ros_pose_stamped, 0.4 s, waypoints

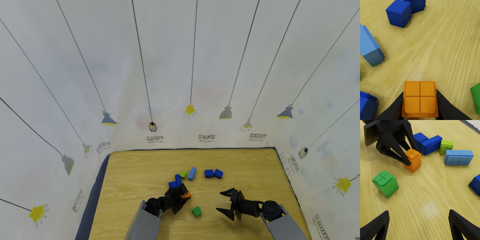R 391 -130 80, 32 80 -50, 93 -38 -1, 69. L 431 23 28, 41 -71 -56, -87 -50 0, 31. Base. Camera 157 60 931, 64 -1 -77, 0 -100 1
right_pose: {position: {x: 0.3907, y: -0.1301, z: 0.0803}, orientation: {x: -0.720, y: -0.481, z: -0.413, w: 0.281}}
right_gripper: {position: 0.0687}
left_pose: {position: {x: 0.4311, y: 0.0230, z: 0.0280}, orientation: {x: 0.766, y: -0.443, z: 0.404, w: 0.233}}
left_gripper: {position: 0.0313}
base: {forward: 0.0000, left: 0.0000, turn_left: 0.000}

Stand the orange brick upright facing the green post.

right_pose: {position: {x: 0.3889, y: -0.1301, z: 0.0795}, orientation: {x: -0.720, y: -0.481, z: -0.410, w: 0.287}}
right_gripper: {position: 0.0697}
left_pose: {position: {x: 0.4340, y: 0.0218, z: 0.0265}, orientation: {x: 0.766, y: -0.443, z: 0.404, w: 0.233}}
left_gripper: {position: 0.0000}
